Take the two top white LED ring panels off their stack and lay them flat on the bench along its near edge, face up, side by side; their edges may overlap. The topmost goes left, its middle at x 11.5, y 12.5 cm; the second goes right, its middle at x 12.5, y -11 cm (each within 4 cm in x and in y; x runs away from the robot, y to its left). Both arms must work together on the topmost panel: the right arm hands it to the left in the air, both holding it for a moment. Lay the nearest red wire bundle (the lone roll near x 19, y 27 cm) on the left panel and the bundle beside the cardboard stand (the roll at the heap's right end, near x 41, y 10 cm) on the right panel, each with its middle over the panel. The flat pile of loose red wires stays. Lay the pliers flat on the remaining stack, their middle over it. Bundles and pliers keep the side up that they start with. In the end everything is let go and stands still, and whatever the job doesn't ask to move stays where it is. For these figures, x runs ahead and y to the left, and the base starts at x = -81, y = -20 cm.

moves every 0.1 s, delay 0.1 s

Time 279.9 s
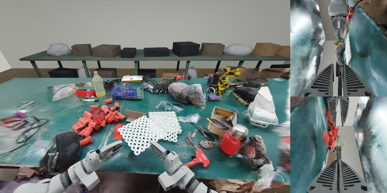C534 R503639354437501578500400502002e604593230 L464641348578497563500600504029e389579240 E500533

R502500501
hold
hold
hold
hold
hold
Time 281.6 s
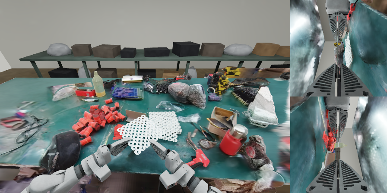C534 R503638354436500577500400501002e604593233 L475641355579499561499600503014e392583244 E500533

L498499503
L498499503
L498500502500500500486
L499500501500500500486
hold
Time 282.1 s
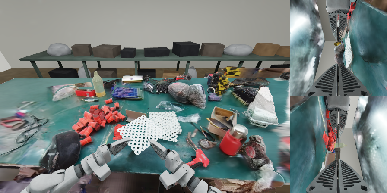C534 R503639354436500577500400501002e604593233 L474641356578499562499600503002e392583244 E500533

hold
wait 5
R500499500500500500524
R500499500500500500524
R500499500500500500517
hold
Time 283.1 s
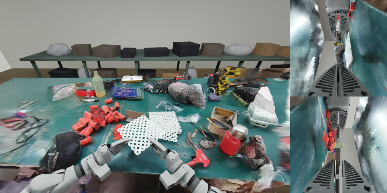C534 R503638354436500577500400501024e605592232 L474641356578499562499600503002e392583244 E500533

hold
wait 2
R508501491
R517501481
R522504482496507498500
R523506486493514498500
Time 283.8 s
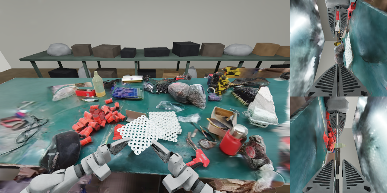C534 R507638350437501578500400502025e606591229 L474641356578499562499600503002e392583243 E500533

R516509498489521498500 L491501492499493501498
R510512511486527497500 L481502485498486501498
R504506515487528498500 L478508474495483501498
R504504516487528499500 L476510471494481501498
R504502518488526500500 L473509468494478502498
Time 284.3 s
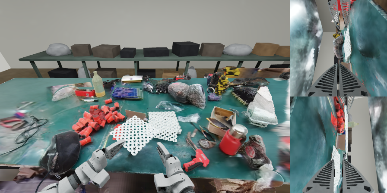C534 R514645353474524593498403524025e594595218 L466641351565502576497600500002e392581226 E500533

R503499519490524500500 L469509466494476502498
R503501517491522499500 L467509465494475501498
R502501516492520500500e424512511 L465508466494475502498
R501505518493518500500e425504508 L464507467495475502498
R499517515492515500500 L464508467495474502498
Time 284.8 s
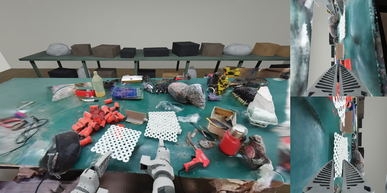C534 R519648361512541590507409540025e562606223 L451643336527511596495599490002e402576197 E500533

R500518518496509500500 L475516478496482501498
R502516520500503500500e472496505 L485523488498491500498
R502509512e482496497 L493514496499496501498
R493506499 L498503500
R496502499
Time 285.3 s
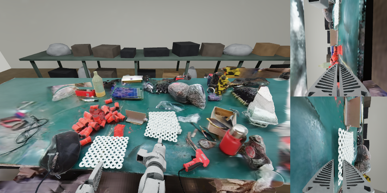C534 R520656368521545586511411544025e545605226 L442650328506516598496599484002e414577187 E500533

R498500500
hold
hold
hold
hold
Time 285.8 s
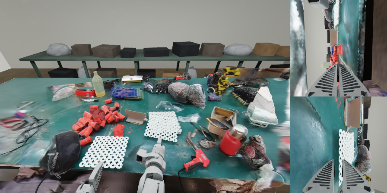C534 R519656368521546586511411544025e544605226 L442650328506516599496599484002e414577187 E500533

hold
R502502507 L499505500
R504504515499501500500 L499511499498500500498
R503503519e489499509 L499513499
R502503520e488498508 L499514499498500499498
R501503518 L499513498493500499514
R502503519 L501511498488500500508
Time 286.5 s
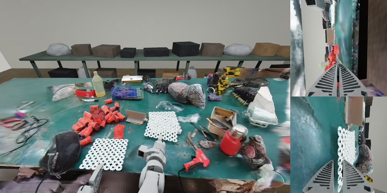C534 R521659375522547586512412545025e541604230 L442656328505520598496598480004e414578188 E500533

R501493513504500500492 L499511496486500501513
R500485506508500499492 L498510496486500501508
R499483502509500499489 L498507489489500500508
R499485500508500498494 L498503482494500500500
R499486500507500498487 L498504476496500500500
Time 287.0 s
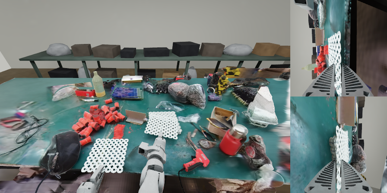C534 R522653380523536590510407535012e540604231 L442660325505540591495592460019e411573186 E500533

R499488500506500499490 L497504475496500500500
R498495499503500500495 L498487486495500500506
R498501498e495498496 L499473496493500500506
R498491493507500498500e494496490 L493466508490501499510
R497480488514499496500 L485465516487501497508
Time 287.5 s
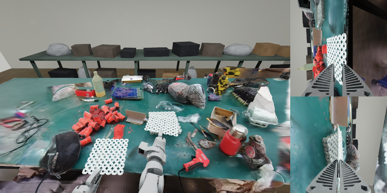C534 R522647380524527593508404526003e539603228 L440653319505550587495587450026e407565183 E500533

R496488467509497498498 L478473529487503494510
R496495450503495500498 L473483538487504492507
R492498441500493499498 L471486544486503492509
R489499440500493499498 L468486545485501492507
R480501444499492500498 L466486543485499493506
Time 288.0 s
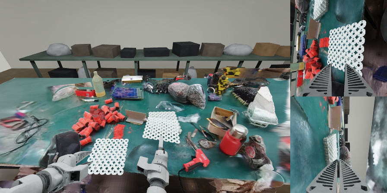C534 R519642360518516597504401516002e544600212 L425644334515571569505569428040e392562198 E500533

R471502448499491500498 L464487540484496494500
R463501454499491499498 L464488537483493494500
R459503458499491499498 L463488536483492494500
R473512473499494499498 L466489531484491495500e478461568
R486520485500496499498 L466487529485491496500e482450564
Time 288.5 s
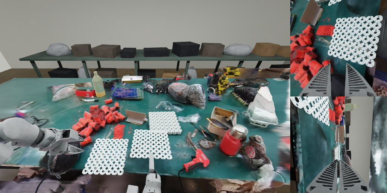C534 R503644337504519598502402519002e549594197 L410642349521587544521540411044e380562230 E500533

R493514493 L467490524488493499500
R498503499 L471487524491494499500
L481492520493495498500
L483491521496495499500e501481531
L493502518498497499500e502489523
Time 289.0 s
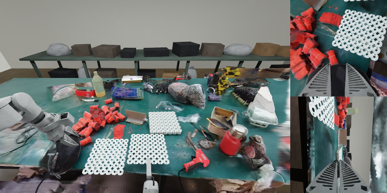C534 R500649334501519598501402519002e549594197 L399643356522594525532517407044e377548254 E500533

L494509519501498500500
L500505513
L501499507
L499499504
L499500502
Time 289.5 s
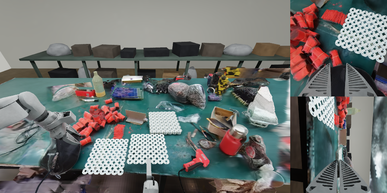C534 R500648334501519598501402519002e549594197 L398645360522594524535516408044e377547260 E500533

hold
hold
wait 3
R500505500499500500498 L501501501501490499500
R500511499498500500498 L502502502501480497500
R501515499497500500498 L505513498500476496500
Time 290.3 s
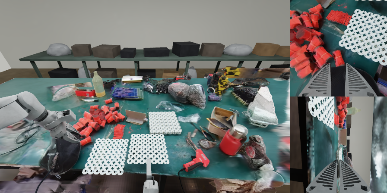C534 R500649334501519598501402519002e549594197 L398644362520594529543518412044e377548259 E500533

R501515499 L507519500501475496500
R500515499493500500514 L509527502500485497500
R499513498487500500507 L510533505499495498500
R500509497486500500513 L505522509e505509511
R503509497487500499508 L504512509e503503509
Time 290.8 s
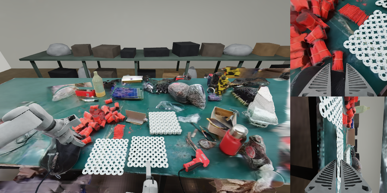C534 R500657334501533594503406533012e550594197 L401656364516593534566516426044e380557258 E500533

R502506489491495499508 L502506506
R501503481494490499500 L502504503
R499503474496487498500 L502503501500500499496
R499503473497486498500 L501502500
R499490482495489498506 L502501500500500500484
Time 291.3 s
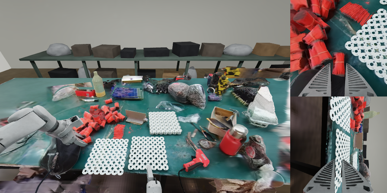C534 R500659328490545589497411545020e562594195 L401659366516592535566516427042e380558260 E500533

R500477492492492498506 L502501500500500500487
R505468504490493500511 L502501499499500500488
R511470511487493502509 L500501499499500500490
R525479528483496505513 L507489503500500500491
R531492537478498508510 L514478506500500500492
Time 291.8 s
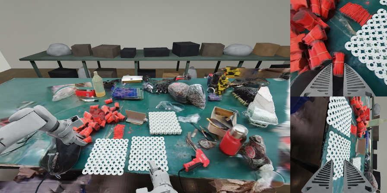C534 R504649329478562575493422562034e577594200 L402658366516592535566516427032e380558260 E500533

R533492542479499507513 L522469500500507500492
R533492542480500507510 L526465494501514500490
R529493535483501505509 L539479482502525500490
R526495529486502501505 L550496470501534500490
R523497524487504500506e551481583 L555509464499537500490
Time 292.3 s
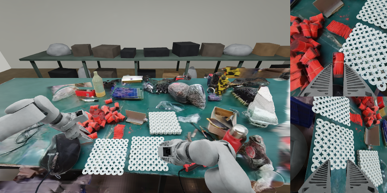C534 R518647345468582547502451587051e584603232 L417646363525592531545518412031e379552260 E500533

R533496527488505497500e552469579 L554512467499537501490
R539494530489506496500 L546507477500531501490
R536494528488507496500 L539503485500526501490e505500519
R533495524488507496500e522462558 L522500494500515500490e502495515
R534492527489508495500 L504493507502504500490
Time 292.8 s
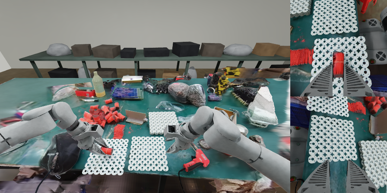C534 R527648353471592525507476597055e601590267 L440653347536593511492515401031e379552264 E500533

R534491527490508494505 L498496504
R530491522489508494505
R531490522489508494500
R531488524490509494500 Le499492503
R531488523489509493500 Le499491504
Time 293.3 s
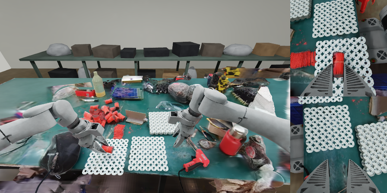C534 R540647360481598506517497599059e604572290 L441652348537592511490516402031e379550266 E500533

R527487521489509493500 L497497504
R526484525490509494500
R526486523489510494500
R526486523491510494500
R525485523492510494500
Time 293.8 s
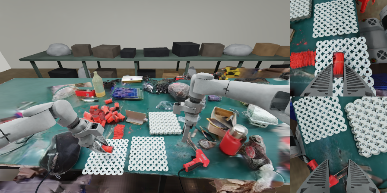C534 R554646366492598485533517593059e598553307 L440651349536592511490516402031e379548266 E500533

R525488519493510495500
R525487521495511495500
R527491516496512495500 Le499494503
R527490519498512496500 Le499493503
R538493516502519496500 L498497503
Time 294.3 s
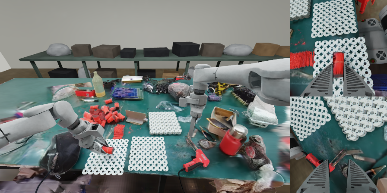C534 R569644371496596472553526581059e588541316 L440652348537592511491516402031e379547267 E500533

R547491522508524496500
R549498508510525497500
R545501502512522498500
R540500497511519499500
R540502496510519499500e542498470
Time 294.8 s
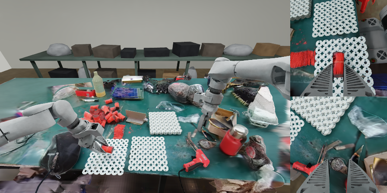C534 R587641380493599491579511560059e598537311 L440652349536592511491516402031e379546267 E500533

R539507493509518499500e537502469
R539505498510517499500
R528519496507512499500
R520533492502508499500
R509524494500504500500
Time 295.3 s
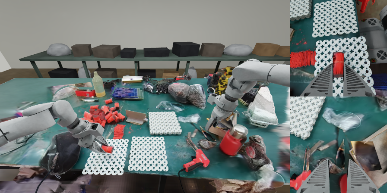C534 R601646381494599510592501539059e613539299 L440652349536592511491516402031e379546267 E500533

R506510496
R504502498
R504501498
R504501498
R504501498
R503501499
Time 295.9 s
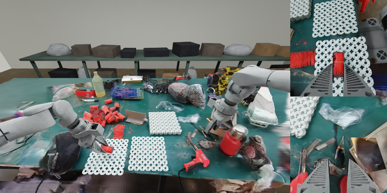C534 R602650380494599510593501538059e613542298 L440652349536592511491516402031e379546267 E500533

R502500499
hold
hold
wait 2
R499511501503503501500 L500508501
R499523502506507502500 L500516500
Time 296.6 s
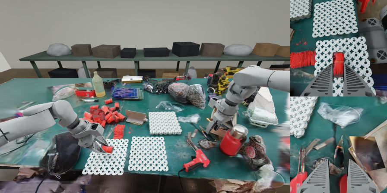C534 R603650381494599512593501536059e613543297 L440652349537592511491516402031e379547267 E500533

R503530498504505501500 L500516501
R503529498 L500513500
R500521501 L499508501500500500514
R499516501 L499504500500500500507
R500511500 L499502500500500501517
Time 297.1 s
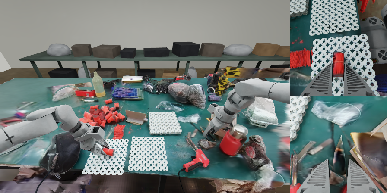C534 R602661382493598517595502530059e615548294 L441657349537592511491516402037e380549268 E500533

R501509500 L499501500500500501513
R501506500500500499485 L494487499500500500508
R501503500500500499485 L488473497
R500501500499499500481 L485462502501501501500
R499501500499499500489 L485457508502501502500
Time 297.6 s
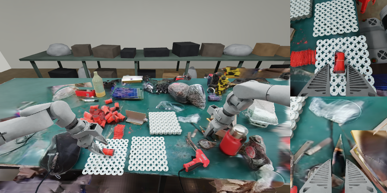C534 R603663382493598517595502530041e614549294 L438650349537592512491517402051e379546267 E500533

R500501500500499499488 L498469532507503503496
R500501500500500499488 L509484551511504504500
R497487500500500500488 L519490560512505503493
R495474501e504484502 L521490562512507504500
R483466507500496500490e498481509 L522491563510510508500
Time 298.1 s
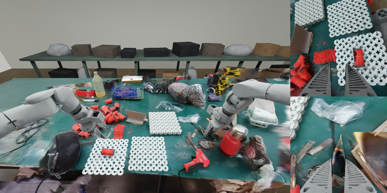C534 R601661381493598516595502531039e613548296 L439640369532592524482530406044e382547275 E500533

R473464513500493499490 L522491563509512511500e528501552
R453477518499488500490 L524489565509514513500e534490557
R441488522498485501490 L519484572510515515500
R438495521498484500490 L521489566508516515500
R438496521499484499490 L521495558506515515500
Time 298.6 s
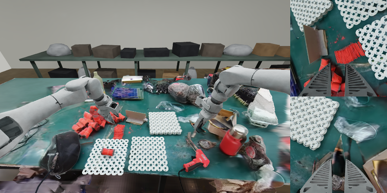C534 R581650389490599513588503547039e605543305 L447641399515594531453534418043e397548299 E500533

R438498521500484499490 L517507542504509510500
R437500522501484500490 L514517528503504504500e532490523
R436502522502484500490 L506514512e517491512
R436502521502484500490 L501496508
R444503517502486500490 L501496503
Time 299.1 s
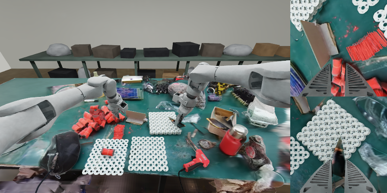C534 R550650399487599510573503569039e585543317 L452646414507594534440531426043e413544312 E500533

R451504515502488500490
R473503508501493499490
R490502502
hold
R502501500
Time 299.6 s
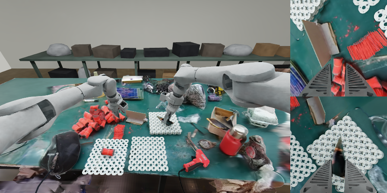C534 R534651403485598510563501578039e570545320 L452646414507594534440531426043e414544313 E500533

hold
hold
hold
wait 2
R500508500 L502511504501502501500
R500516500 L503523508502503503500
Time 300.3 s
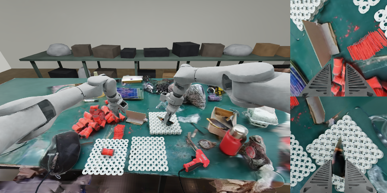C534 R535652403486598510563501578039e570545320 L452647415507594534440532427043e414544313 E500533

R499517499 L503527508501503503500
R499514499 L503525507
R499508500500500501514 L502519506
R499503500 L501513504
R500500500500500500516 L501508503
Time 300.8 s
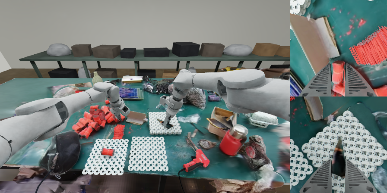C534 R535658403486598510563501578046e568549319 L453658419506593535438531428043e423546316 E500533

R500500500500501500508 L500505502
R502488499 L500502501
R503476497
R506462498 L499500500501501501484
R508454498 L499500500501501501484
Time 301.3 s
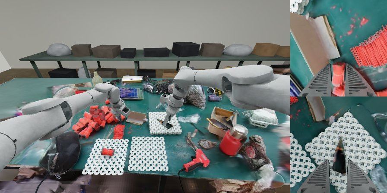C534 R535652402486599510563501578057e571545320 L453659420506593536437531429038e426546317 E500533

R508455498 L497502499500500501490
R507458499 L497501500500499500492
R504475500 L500488496500500500493
R500489500 L501475492500500500493
R499497498 L508469483499506500504
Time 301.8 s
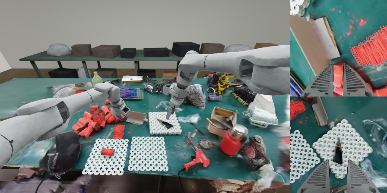C534 R538636401486598511563500578057e579535320 L454656418506593536437531429030e422546316 E500533

R499497499 L512470474499513500500
R500498500 L522480461498525499500
R499498500 L527492450497533499500e474486488
L530498445497536499500e481486491
L531495448498536499500
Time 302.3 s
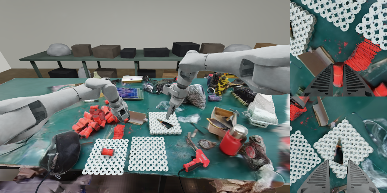C534 R538636401486598510563501578057e579535320 L464648400519594527414529458030e409542310 E500533

L531498447499536499500
L532500446500536499500
L532502445501536498500
L533503445501536498500
L533506443501536498500
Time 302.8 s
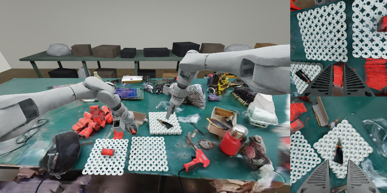C534 R538636401486598511563501577057e579534320 L480648374533594509407531518030e406539309 E500533

Re500494501 L535506442502537498500
Re500493501 L532505448502532498500
R499497504 L529504454501528498500
L518501473500516498500e505496504
L509498488499505499500e502493502
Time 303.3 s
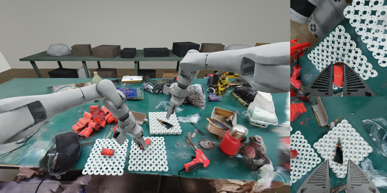C534 R538635401486598510564501577057e579533320 L493652351535593493431531565030e409541311 E500533

L503496503
L503498502
L503499501
L503498500
L502499499
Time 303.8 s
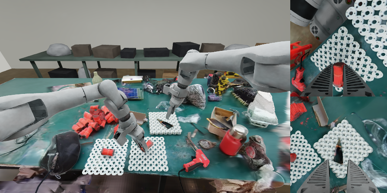C534 R538635401486598511563501577057e579533320 L494652350536593492432532566030e410540311 E500533

hold
hold
hold
L500508500
L500517500
L501518499
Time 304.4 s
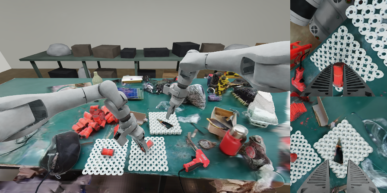C534 R538635401486598511563501577057e579533320 L494653351536593492432531567030e410540311 E500533

L502514498e503496503
L501508499500500499514e502493503
L502497506502500499508
L500500500500500500500 B500500500
L500500500
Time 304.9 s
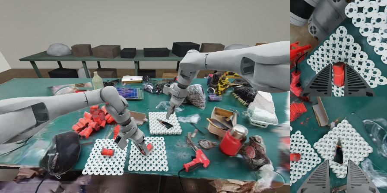C534 R538635401486598511563501577057e579533320 L495658350536593492432532567038e411542312 E500533

hold
hold
hold
L499498500500501500514
L498496500500501500514
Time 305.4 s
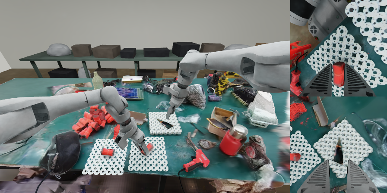C534 R538635401486598511563501577057e579533320 L495658350536593492432532566041e411541312 E500533

L495486501501500500508
L491477501e492477499
L485468503e490468499
L485457511
L486460507
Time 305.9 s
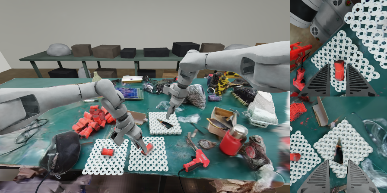C534 R538635401486598511563501577057e579533320 L491648350536593492433532567050e408534311 E500533

L485466504
L491480503e497480498
L496493503e501487501
L502495504
L501498501
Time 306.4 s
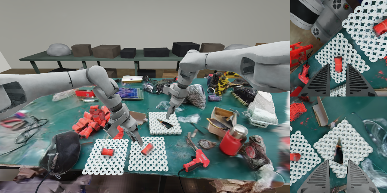C534 R538635401486598511563501577057e579533320 L486637351535593492432531567050e404525309 E500533

hold
hold
hold
hold
hold
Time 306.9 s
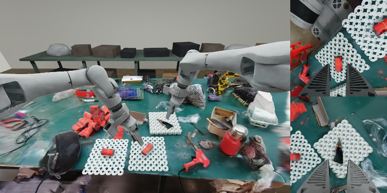C534 R538635401486598511563501577057e579533320 L486637351536593493432531567050e404525309 E500533

hold
hold
hold
hold
hold
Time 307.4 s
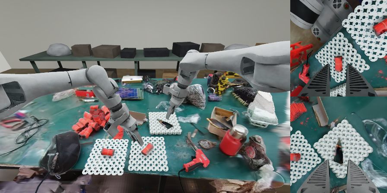C534 R538635401486598511563501577057e579533320 L486637351536593493432531567050e404525309 E500533

hold
hold
hold
hold
